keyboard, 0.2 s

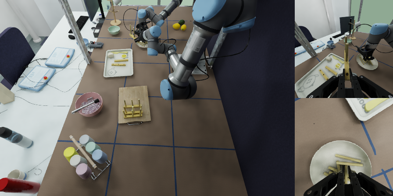R -52 989 1431, 2 100 4, -89 0 46, 16. L -90 769 1138, -46 62 63, 81 1 59, 18. Camera 1015, -1 82 57, 100 1 0

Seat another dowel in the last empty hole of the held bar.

R> x1 L> x18
